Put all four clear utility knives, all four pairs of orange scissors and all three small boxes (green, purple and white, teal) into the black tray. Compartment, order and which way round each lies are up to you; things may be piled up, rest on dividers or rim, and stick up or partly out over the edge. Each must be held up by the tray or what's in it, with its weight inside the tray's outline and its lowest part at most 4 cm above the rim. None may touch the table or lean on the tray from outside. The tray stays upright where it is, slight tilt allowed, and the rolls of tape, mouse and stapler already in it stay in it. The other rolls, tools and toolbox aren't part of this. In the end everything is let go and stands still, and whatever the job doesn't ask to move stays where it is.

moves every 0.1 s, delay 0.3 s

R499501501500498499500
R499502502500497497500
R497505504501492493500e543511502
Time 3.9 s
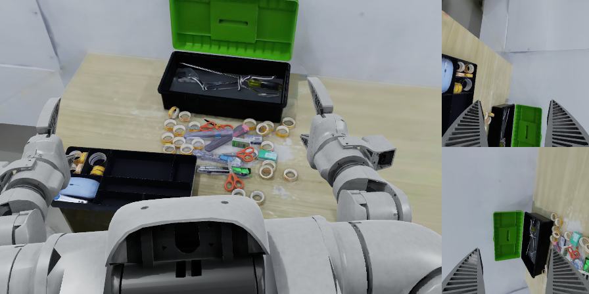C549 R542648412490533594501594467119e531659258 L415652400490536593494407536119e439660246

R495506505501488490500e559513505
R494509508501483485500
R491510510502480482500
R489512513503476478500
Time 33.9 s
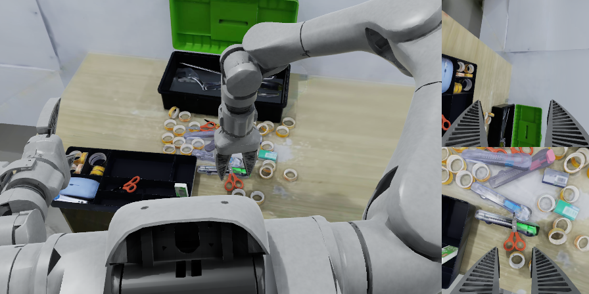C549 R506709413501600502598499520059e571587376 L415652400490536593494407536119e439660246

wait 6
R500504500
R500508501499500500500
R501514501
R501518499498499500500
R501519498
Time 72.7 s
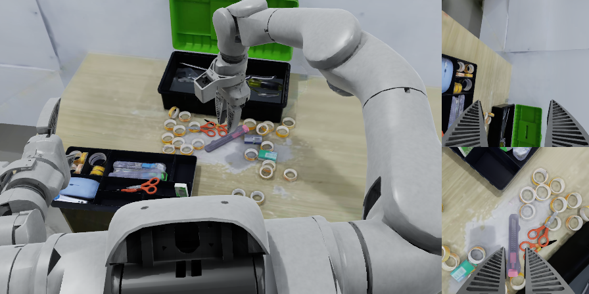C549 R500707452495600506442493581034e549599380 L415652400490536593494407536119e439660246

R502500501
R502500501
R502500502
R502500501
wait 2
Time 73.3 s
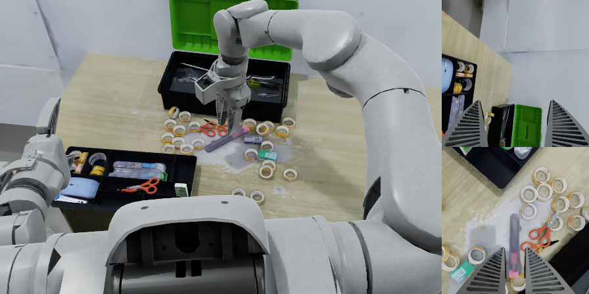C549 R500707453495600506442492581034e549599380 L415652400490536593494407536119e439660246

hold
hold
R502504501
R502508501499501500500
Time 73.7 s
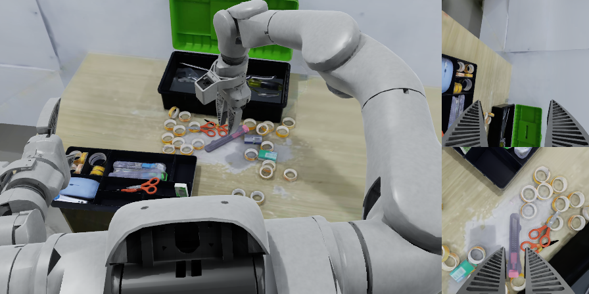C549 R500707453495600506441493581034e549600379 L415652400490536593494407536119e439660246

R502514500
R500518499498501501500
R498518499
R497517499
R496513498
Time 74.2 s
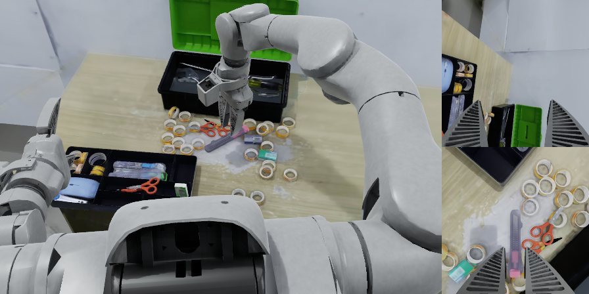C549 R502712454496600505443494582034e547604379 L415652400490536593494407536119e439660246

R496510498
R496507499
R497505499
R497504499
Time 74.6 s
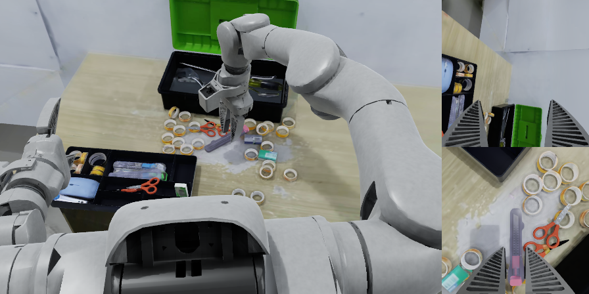C549 R502717454496600504443494582034e544610377 L415652400490536593494407536119e439660246

R497502499
R497501499500499500495e500497501
R497500499500499500495
R496497502501499500494
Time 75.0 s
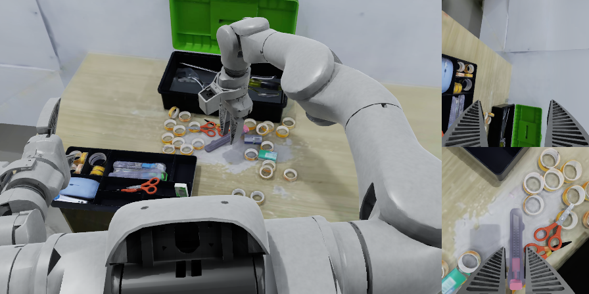C549 R502718453496600504443494582034e542612377 L415652400490536593494407536119e439660246

R496498501500500501494
R500499502500501501494
R500500500500500500494e502498501
R499500498500500500494
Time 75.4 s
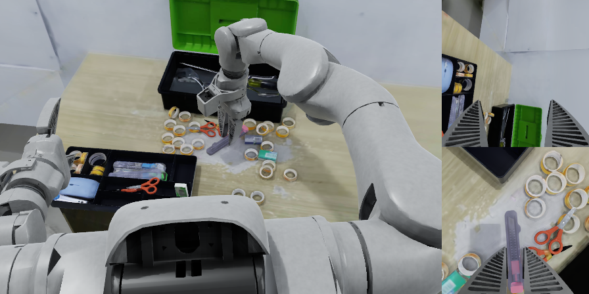C549 R501718453496600504443494582025e542612377 L415652400490536593494407536119e439660246

R499500499500499500495
R499498500500500500507
R500496500
R499494499
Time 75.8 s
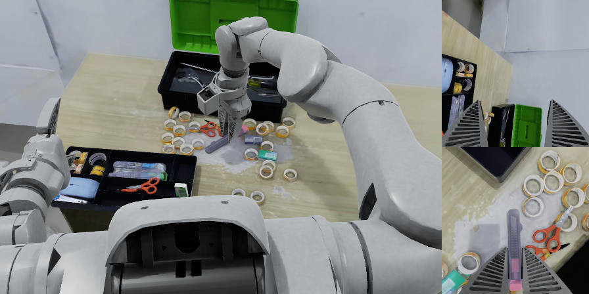C549 R501718453496600504442494581023e542611377 L415652400490536593494407536119e439660246

R500491502
R501491503
R502492503
R502495502
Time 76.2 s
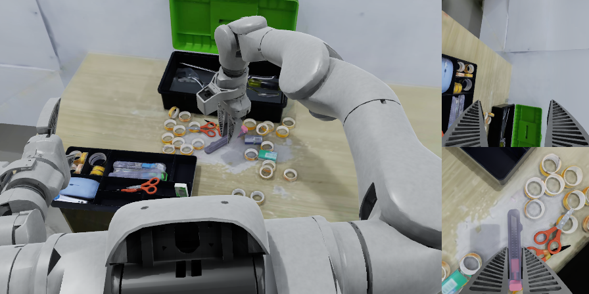C549 R501717452496600503442495581023e543609378 L415652400490536593494407536119e439660246

R502497502
R501498502
R501499502
R501499502
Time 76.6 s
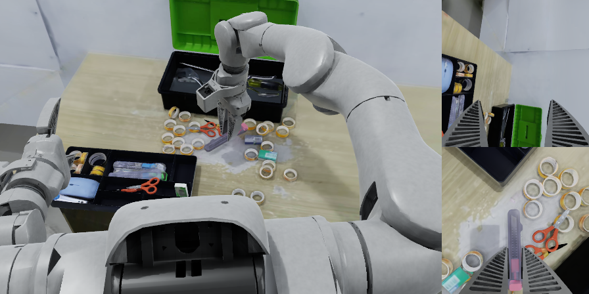C549 R501715452496600504442495581023e544607378 L415652400490536593494407536119e439660246

R502499502
R501499502
hold
hold
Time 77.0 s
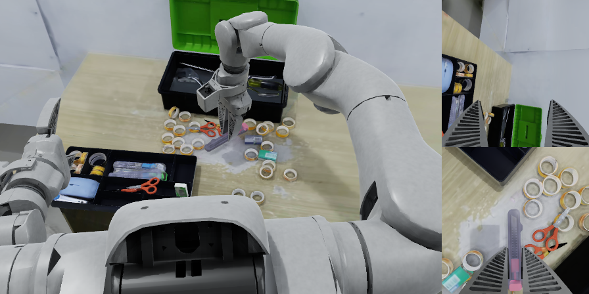C549 R501715453496600504442494581023e544606378 L415652400490536593494407536119e439660246

hold
hold
R500495499
R500490499
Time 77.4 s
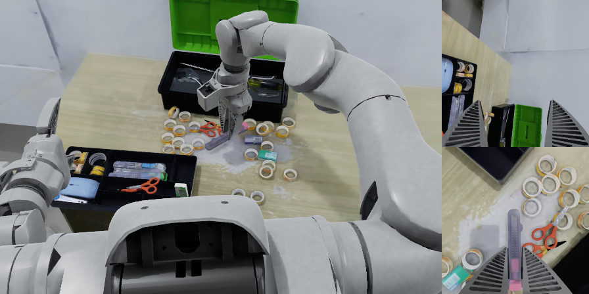C549 R501715453496600504443494582023e545605379 L415652400490536593494407536119e439660246

R501480501
R502474502
R498470500500502501500
R493469497500504501500
R480472491500508501500
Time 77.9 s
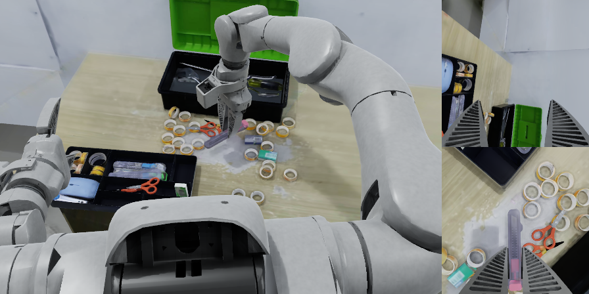C549 R501709452495600504442494581023e546600379 L415652400490536593494407536119e439660246

R468476487500512502500
R456486483500515503500
R449493480500517503500
R444498476499518503500
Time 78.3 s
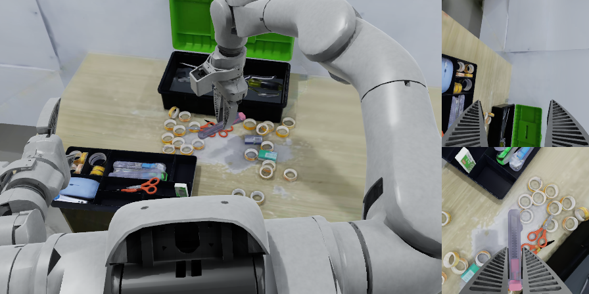C549 R494699449494600503452494587023e546591380 L415652400490536593494407536119e439660246

R441499475498519503500
R442501474498519503500
R443502474498519503500
R450504476498517503500
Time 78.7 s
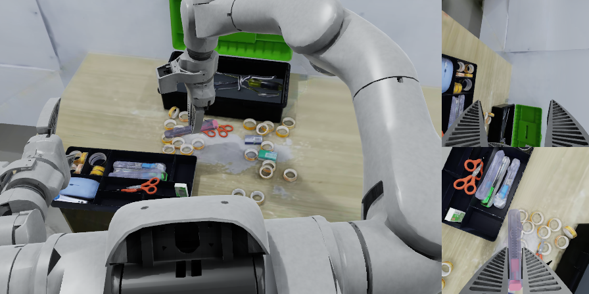C549 R472697440489599504477493597023e537589379 L415652400490536593494407536119e439660246

R454506478498515503500
R465508482498511502500
R473509485498508501500
R485508491499504500500e483518491
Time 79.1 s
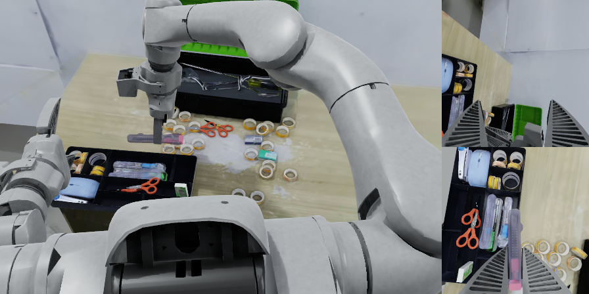C549 R451697432485599505502495600023e523594375 L415652400490536593494407536119e439660246

R492506494
R499506496
R500502498
hold
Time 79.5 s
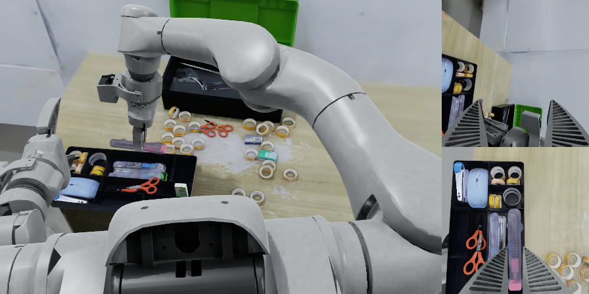C549 R444700429485599505509496600023e515599372 L415652400490536593494407536119e439660246

hold
hold
hold
R500505499
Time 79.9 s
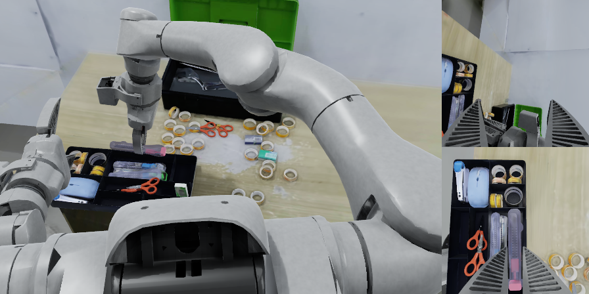C549 R444700428485599505509496600023e514601371 L415652400490536593494407536119e439660246

R499509498
R499516498
R498520499
R498519499
R499515499
R499508500500500501514
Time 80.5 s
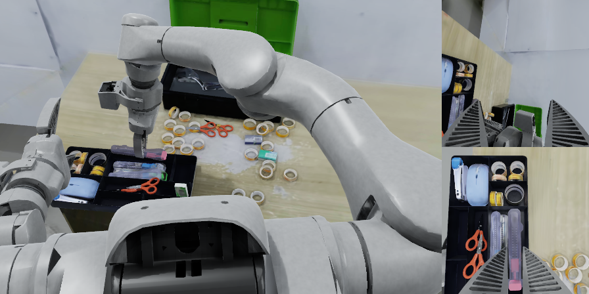C549 R444705427485599504509497600023e514603371 L415652400490536593494407536119e439660246

R500503501500500501508
hold
R498500500
R497500500
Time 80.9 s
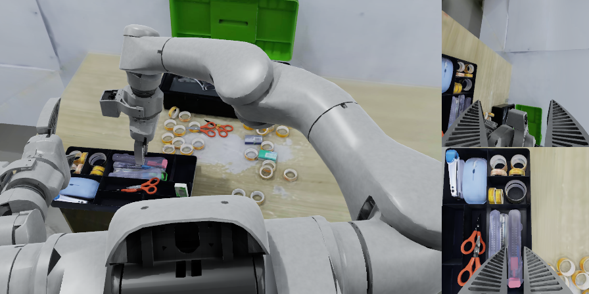C549 R445709427485599504509497600032e513606370 L415652400490536593494407536119e439660246

R497500500
hold
hold
hold
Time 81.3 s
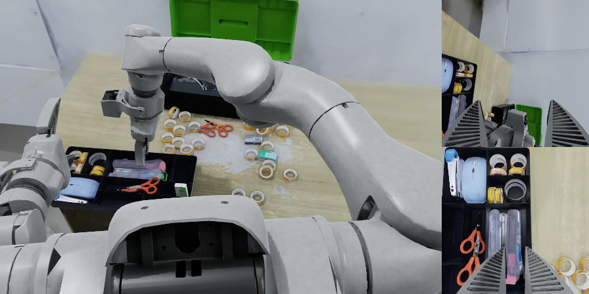C549 R444709427485599504509497600032e514606370 L415652400490536593494407536119e439660246

hold
R501496500
R501492500
R510485507
R518481512502500500500
R530482523503499501507
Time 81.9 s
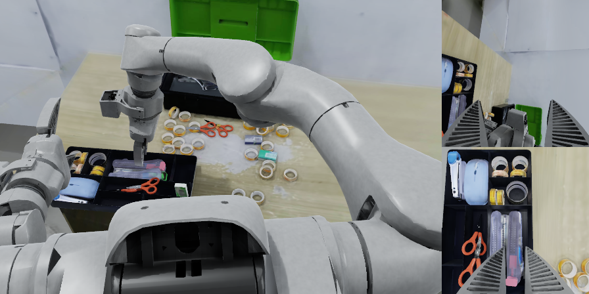C549 R444708426484599504509498600032e516604371 L415652400490536593494407536119e439660246

R539484531504498502507
R545490540505497503505
R550496543505496503500e548498510
R552500543504496504500e545504506
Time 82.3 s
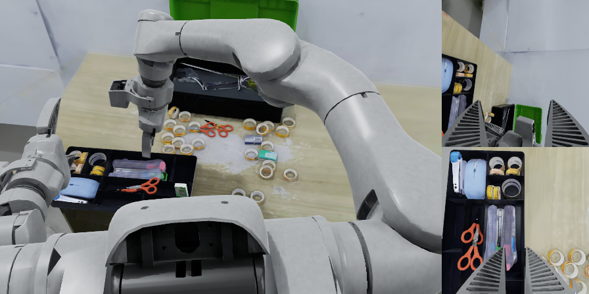C549 R452702433482598506507495600036e527599376 L415652400490536593494407536119e439660246

R550504538503497504500
R548508536504497503500
R544511533503497503500
R536514525502498502500
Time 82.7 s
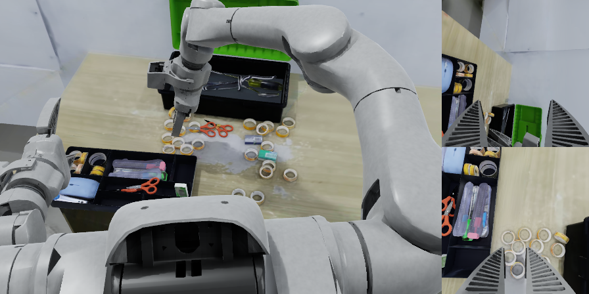C549 R470701450476596511501488599037e543598379 L415652400490536593494407536119e439660246

R527516519502499501500
R515513509
R509510502
R505506499
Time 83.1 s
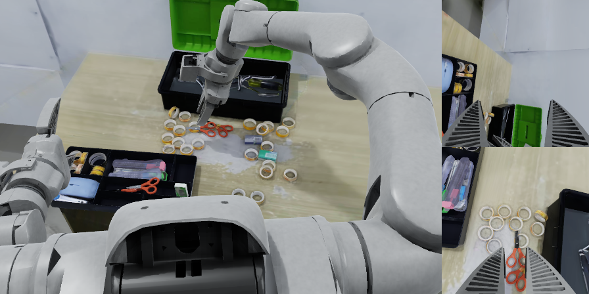C549 R483705461472595515498484599037e550602379 L415652400490536593494407536119e439660246

R504504499
R504502500
R504502500
R503502499
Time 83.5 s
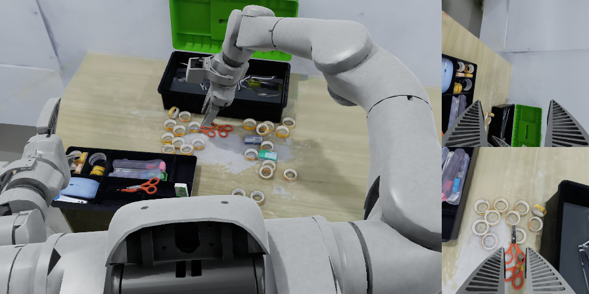C549 R484707462471595515498484599037e551604379 L415652400490536593494407536119e439660246

R502501499
hold
hold
hold
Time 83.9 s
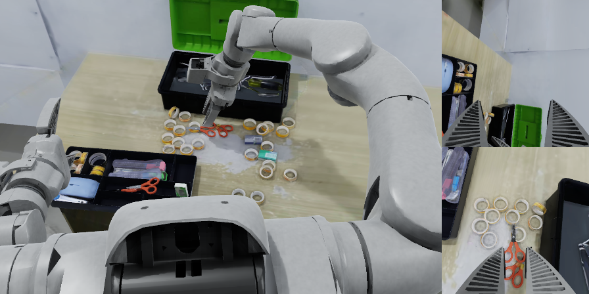C549 R485707462472595515498484599037e551604379 L415652400490536593494407536119e439660246

hold
R500500500500499500506
R500500499500499500506
R499504500
R498508500
R496513502500499499500
R495516502
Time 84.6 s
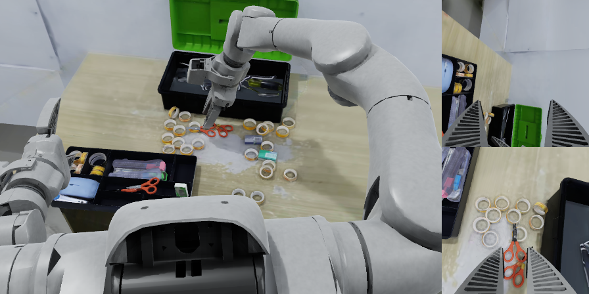C549 R485708461472595514497484599041e550605379 L415652400490536593494407536119e439660246

R493517500
R495516500
R495513500
R495510499
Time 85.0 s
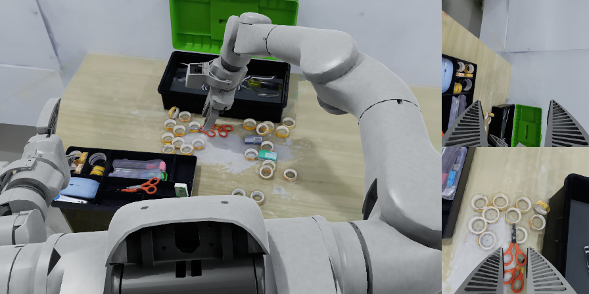C549 R484713463473595515497484599041e546610378 L415652400490536593494407536119e439660246

R496507499
R497505499
R497503499
R497502500
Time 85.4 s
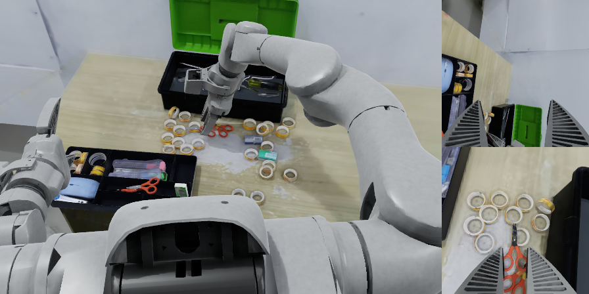C549 R483717463473595514497484599041e542614376 L415652400490536593494407536119e439660246

R497501500
R497500499
R498500499500500501495
R497500500500500501495
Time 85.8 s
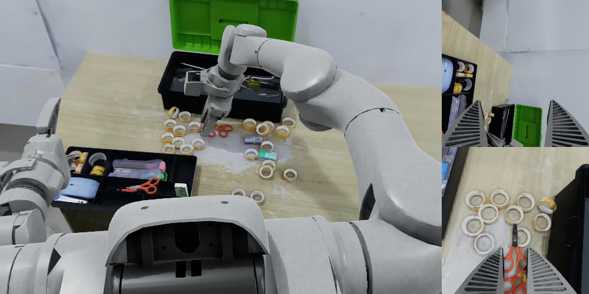C549 R483718463473595514496484599041e540616376 L415652400490536593494407536119e439660246

R497499500500500501494e496503499
R498499500500500500494
R502502498499501500494
R501501500500500500494
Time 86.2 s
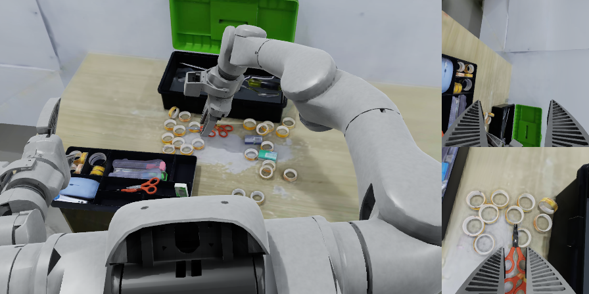C549 R482718463472595515496483598036e540616376 L415652400490536593494407536119e439660246

R499499501500500500494
R499499501500500500494
R498499500500500500494
R499500500500499500495
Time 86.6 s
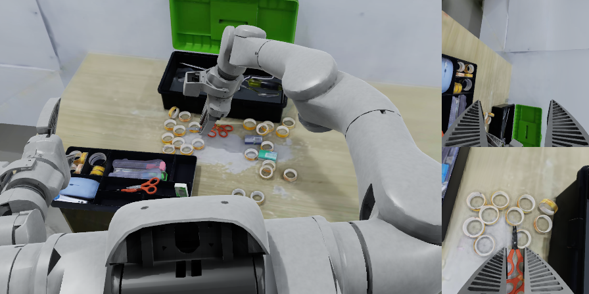C549 R483718463473595514497484599028e540616375 L415652400490536593494407536119e439660246

R500500500500500500507
Re501497501
hold
hold
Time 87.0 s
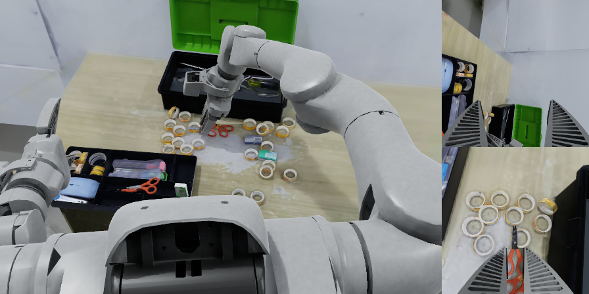C549 R483718463473595514496484599028e539617375 L415652400490536593494407536119e439660246

hold
hold
hold
hold
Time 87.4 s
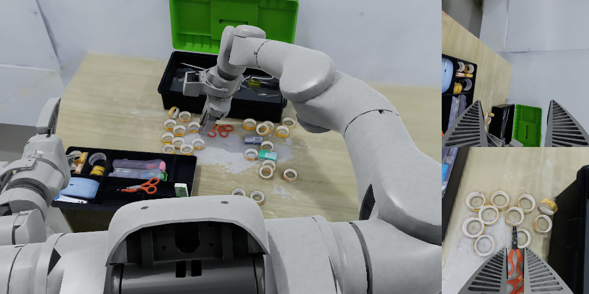C549 R483718463473595514496484599028e540616375 L415652400490536593494407536119e439660246

hold
R501495500
R502490499
R507481500
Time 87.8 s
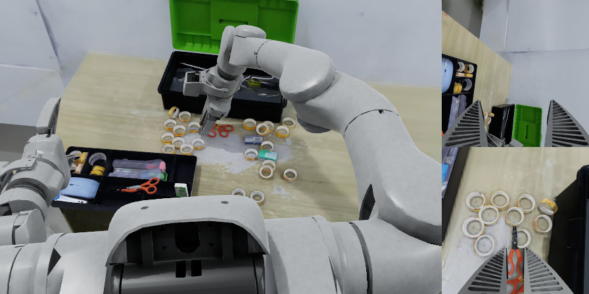C549 R483718462473595514497484599028e541615376 L415652400490536593494407536119e439660246

R511474500
R508469496
R504468492
R493471483499502500500
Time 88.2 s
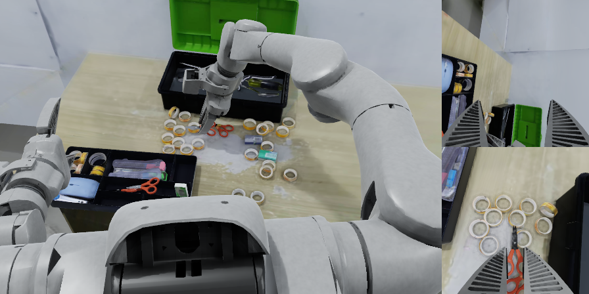C549 R483713461472595513496485599028e546609378 L415652400490536593494407536119e439660246

R484475477498503500500
R470484469497503500500
R463492465497504500500
R456498459497504500500
